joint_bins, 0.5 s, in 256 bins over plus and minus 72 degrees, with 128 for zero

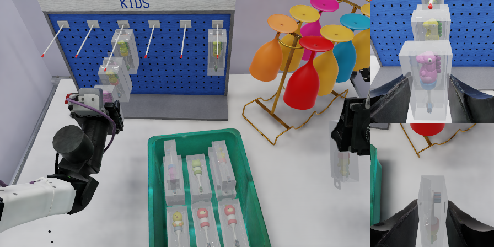R joints -3 49 61 -45 -7 -3, 257 -298 274, 84 7 -53, 8 -100 -1, 30. L joints -17 79 25 64 -16 3, 394 227 229, 99 -3 17, -3 -100 -1, 47. Camera -122 -4 751, 65 5 -76, 2 -100 -4

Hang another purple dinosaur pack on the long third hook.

128 128 128 128 128 128 45 127 128 128 129 127 128 99
